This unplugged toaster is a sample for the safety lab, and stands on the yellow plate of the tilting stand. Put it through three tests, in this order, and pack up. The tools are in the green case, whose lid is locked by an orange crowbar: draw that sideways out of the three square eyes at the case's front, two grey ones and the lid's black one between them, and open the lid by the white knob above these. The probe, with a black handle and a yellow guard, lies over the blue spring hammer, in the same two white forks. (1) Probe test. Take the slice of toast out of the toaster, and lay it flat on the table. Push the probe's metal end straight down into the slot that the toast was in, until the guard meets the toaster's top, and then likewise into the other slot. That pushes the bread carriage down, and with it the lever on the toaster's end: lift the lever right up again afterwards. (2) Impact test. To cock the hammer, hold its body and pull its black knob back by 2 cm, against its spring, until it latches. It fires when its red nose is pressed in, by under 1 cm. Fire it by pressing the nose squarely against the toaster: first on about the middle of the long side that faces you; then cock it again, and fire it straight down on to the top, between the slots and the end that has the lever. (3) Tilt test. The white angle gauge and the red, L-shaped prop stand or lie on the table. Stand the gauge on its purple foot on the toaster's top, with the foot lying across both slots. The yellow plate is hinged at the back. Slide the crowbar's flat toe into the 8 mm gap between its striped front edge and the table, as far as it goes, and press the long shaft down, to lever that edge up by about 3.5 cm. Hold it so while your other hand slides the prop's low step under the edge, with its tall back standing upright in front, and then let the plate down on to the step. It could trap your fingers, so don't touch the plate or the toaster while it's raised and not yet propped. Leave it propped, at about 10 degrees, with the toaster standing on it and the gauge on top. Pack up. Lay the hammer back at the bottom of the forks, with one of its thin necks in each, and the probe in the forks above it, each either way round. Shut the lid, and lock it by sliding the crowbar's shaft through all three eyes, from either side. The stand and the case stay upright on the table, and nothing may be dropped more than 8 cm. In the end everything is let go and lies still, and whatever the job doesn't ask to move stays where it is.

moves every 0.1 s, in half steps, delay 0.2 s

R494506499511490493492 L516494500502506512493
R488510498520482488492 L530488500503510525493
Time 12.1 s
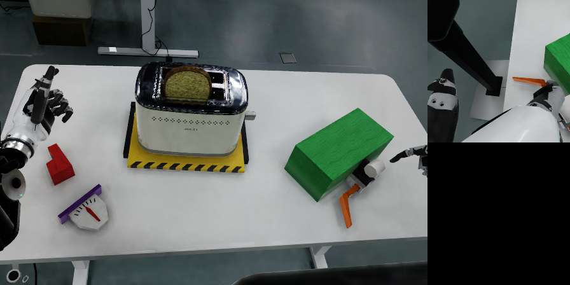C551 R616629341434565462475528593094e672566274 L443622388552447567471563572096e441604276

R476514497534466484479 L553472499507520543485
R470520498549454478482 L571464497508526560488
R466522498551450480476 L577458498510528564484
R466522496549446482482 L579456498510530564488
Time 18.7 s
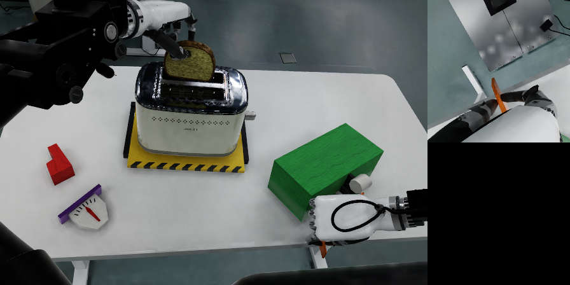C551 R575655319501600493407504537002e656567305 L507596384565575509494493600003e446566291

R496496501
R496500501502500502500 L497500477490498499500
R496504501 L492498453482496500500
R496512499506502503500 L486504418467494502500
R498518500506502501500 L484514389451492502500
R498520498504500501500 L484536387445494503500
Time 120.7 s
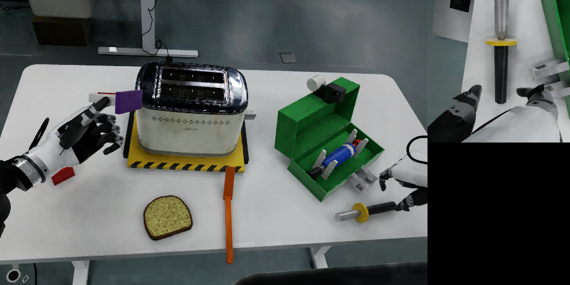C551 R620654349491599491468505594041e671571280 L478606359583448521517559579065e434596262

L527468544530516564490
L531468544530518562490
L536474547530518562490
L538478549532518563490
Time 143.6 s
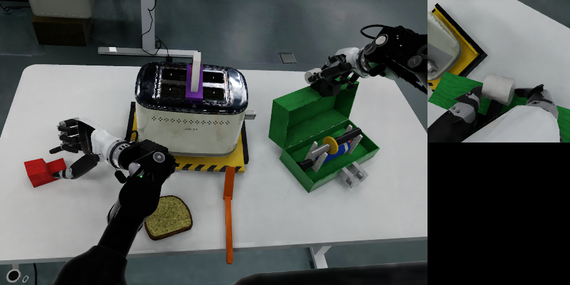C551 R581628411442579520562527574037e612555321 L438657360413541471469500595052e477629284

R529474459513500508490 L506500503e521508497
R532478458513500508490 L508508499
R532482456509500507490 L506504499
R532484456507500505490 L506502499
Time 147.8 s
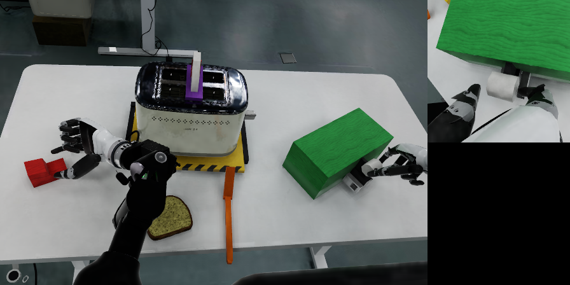C551 R612648361445582515563529572044e639543308 L439657360413541471469500595052e482631283

R504500502
R504500502
R504500502
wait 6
R508482501 L492502499
R514466502 L486506496
R506432499504482502500 L471512492
R497408492505464505500 L457516488
R473402489509446505500 L461512487
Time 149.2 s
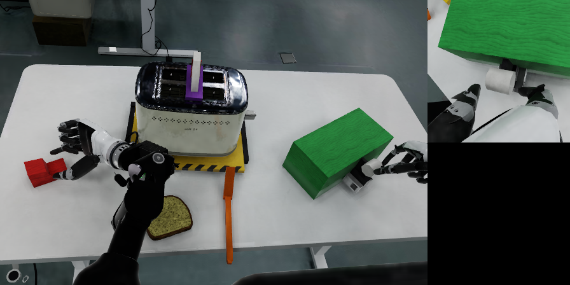C551 R615643359445583510559530575044e642539303 L437658360413541472469500595052e481632282

R456412482510434503500 L473510489
R454424482506432497495e517480450 L488508496502498500484
R456432484505430491495e504484468 L496510498500498500484
R457448490502432484495 L500510498500500500478
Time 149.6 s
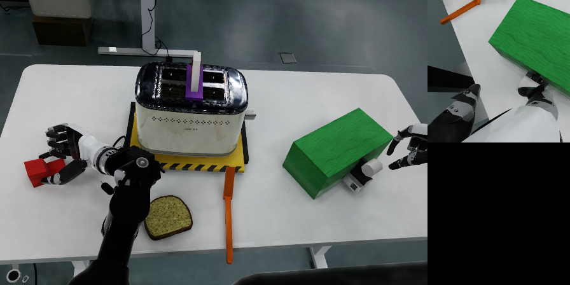C551 R608627354446583486519528594044e645532291 L431661358413541472469499595049e480632280

R457462492499434476500 L502504500500500500485
R456482494500434472494 L502504500498500498490
R454498498500434470500e444496545 L502504500498500498490
R446520499502436468494e439506555 L500504500500500498490
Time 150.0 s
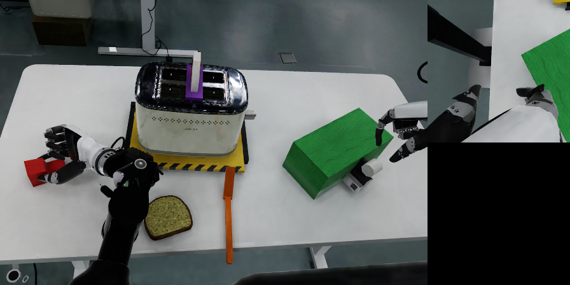C551 R598618352471589465475528593039e639529292 L431661358413541472469499595038e480632280

R439536502506436470500 L500504500
R424554494513434474500 L502488498
R410566491521434477500 L502472498
R403574473526438483500 L496460499
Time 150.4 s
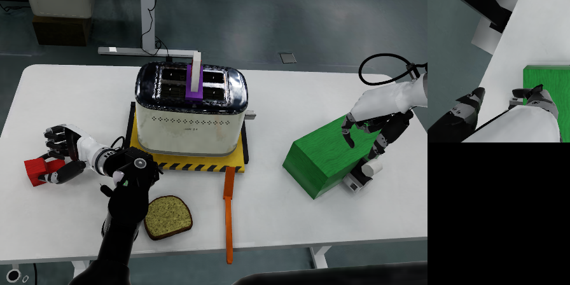C551 R584623353507594468440530574032e626530302 L432661358414542472469500595038e479632280

R398578463532440488500e431522532 L494456501
R400576449537444491500e430522525 L496470503
R405576441541448495500 L496486503
R404572429542448499500 L496496501
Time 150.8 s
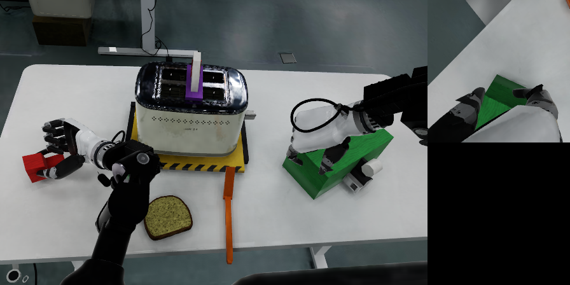C551 R563636349523597502415519550032e610534308 L432654358414542472469500595038e477632280

R405572421542448499500 L496496501
R410572414544448502500e412580529 L496496501
R413570408544448504500e489638571 L496496501
R443560424530464504500 L496496501
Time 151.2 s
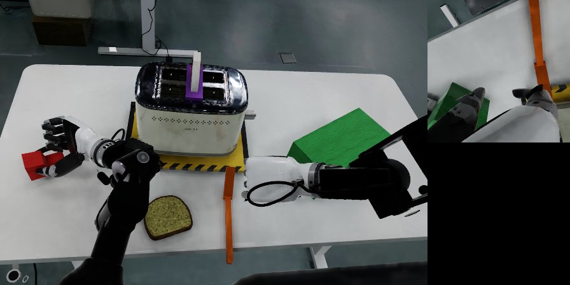C551 R542648337512589545402504519032e596546314 L432654358414542472469500595038e477631280

R467550445518478504500e557648558 L498496500
R494534471504494501500
R504518486
hold
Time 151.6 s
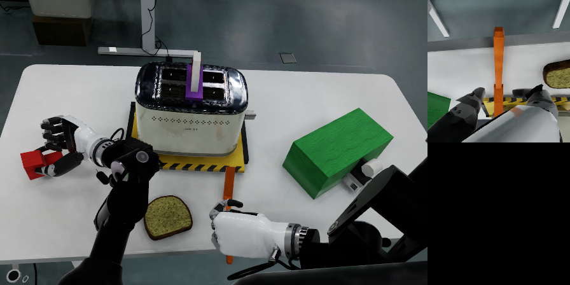C551 R532657325500579561400500499032e598567323 L431654358414542472469500595038e477631280

hold
hold
R500510500 L482482500496506514490
R500520500 L466464502490510527490
R500536498e517550506 L441442501486518547490
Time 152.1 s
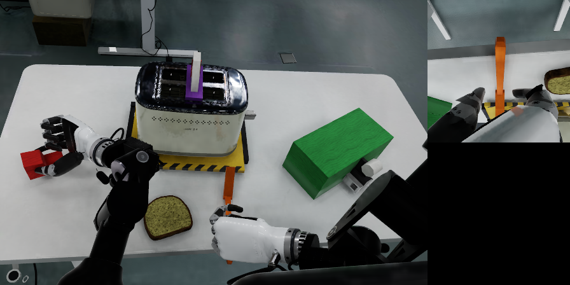C551 R532657326500580561400500500032e599571324 L430652358412538473470499596038e474631279

R499546496500496500500e523566507 L425422501482524562490
R506546497 L426422495479524568490
R506534499 L436424496479524570490e446492449
R501522496500500502483e518538500 L448432493477524568490e452490448
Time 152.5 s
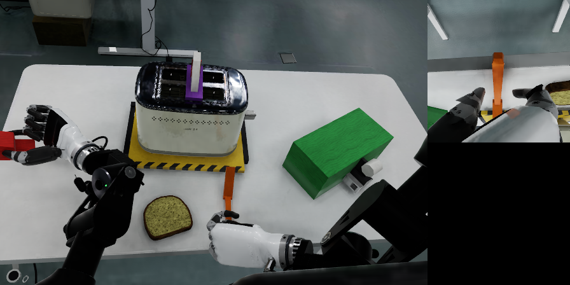C551 R532665326499579561400501498032e602579325 L417637359401496486486502599038e465629273

R499516494500500502483e524540499 L455444490477522566490
R504514497498502500482 L465446491477520570490
R502506498498500500488 L471452492477518570490
R502502500500500500493 L481460492477518568490
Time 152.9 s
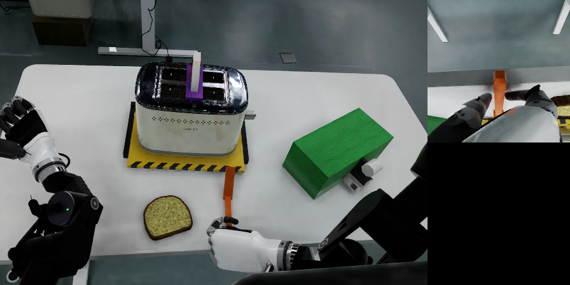C551 R532668325498579561400500498010e604584324 L408623358416447507500514599038e453625264

R502502500500500498493 L487462490477518570490
R502502500500500498493e512510500 L493470491477516570490
R502502500e512510500 L495474489479514570490
R504482501 L501482490479512572490
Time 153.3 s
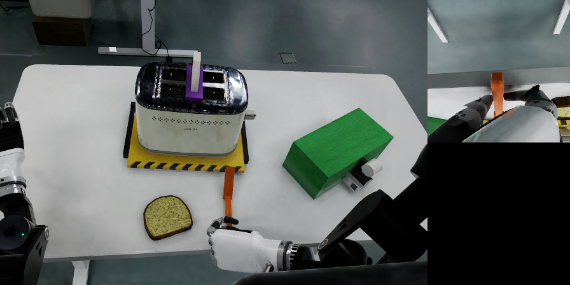C551 R532668325499579561400500498010e605585325 L407614357455415528503530595037e445618259

R502458500 L505484493479510572490
R500446502 L509488493479510570490
R501448504 L511492491481510570490
R501468506 L513498492483508570490
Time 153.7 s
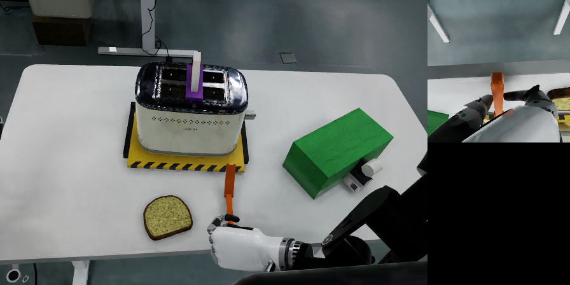C551 R532662324499580560400500498010e607582325 L410610356507411545492544589037e439611258

R499488506 L515502494485508571490
L519506494485508571490
L519510494487506573490
L521516495487506573490
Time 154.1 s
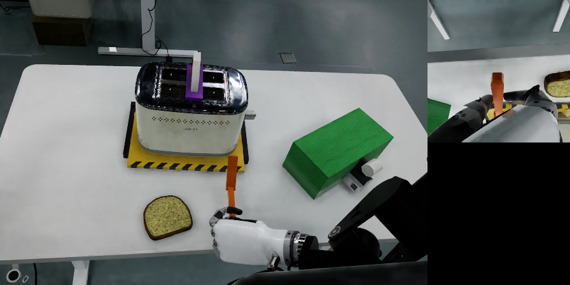C551 R532658325499580561400500498010e608579325 L415612354554434553474546585037e436604259

L521518497487506571490
L525524497489508571490e488470482
L525528497491510571490e489472478
L523530497493510570490
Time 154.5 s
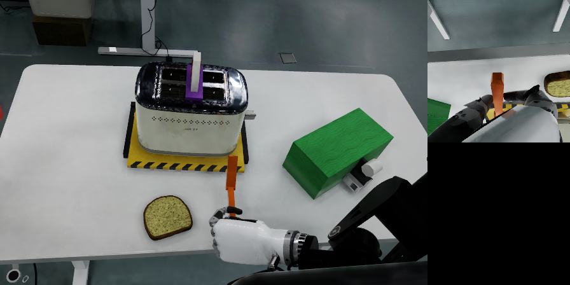C551 R532658325499579561400500498010e608579325 L422618354582480553456535582037e433595258

L525536497493510572490
L526544499493512572490
L526548501493514572490
L526550505495518570490
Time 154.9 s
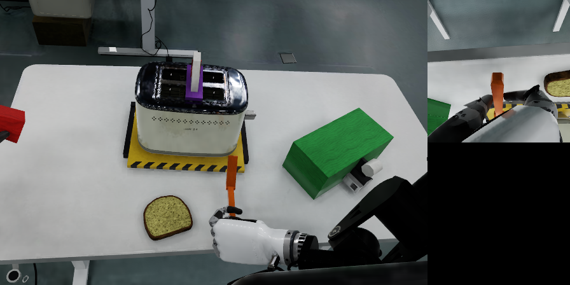C551 R532658325499579561400500498010e608579325 L427627353584529546449514585037e431589255

L525552509495522570490
L523560513497526568490
L522562517500530564490
L523572525501538559490
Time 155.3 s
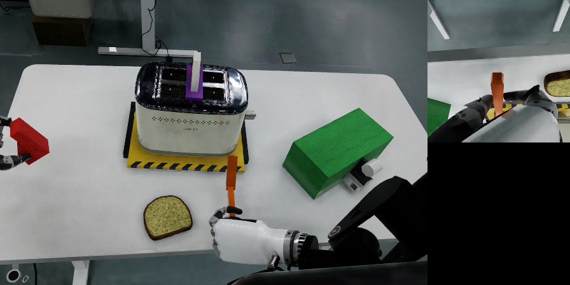C551 R532658325499579561400500498010e608579325 L432640354561572531462492592037e431586256

L524576531501546553490
L517566528502532533490
L514556520502518514490
L507540511501508506490
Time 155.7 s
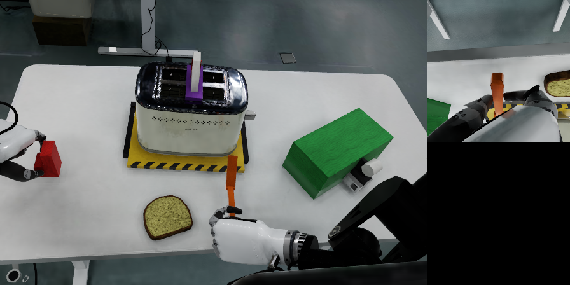C551 R532658325499579561400500498010e608579325 L435656358536591518493484598037e433591264

L507526507
L505510505500500498514
L506504503500502498510
L504502501
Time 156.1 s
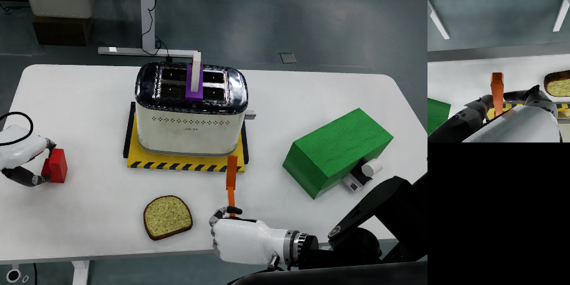C551 R532658325499579561400500498010e608579325 L435662359534592517497483598038e435595268

L504500502
L504500502
L504500502
L504502502
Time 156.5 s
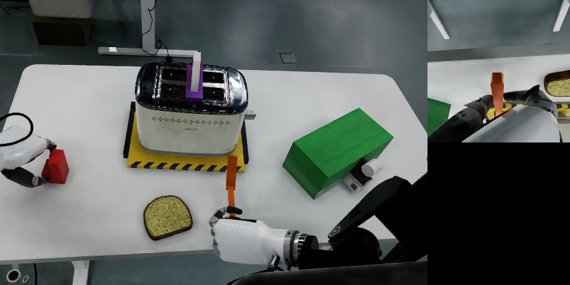C551 R532658325499579561400500498010e608579325 L435662359535592517497483599039e435595269

L504502502
hold
L498502502500500500516
L492502503500500500516
L494500503500500500509
hold
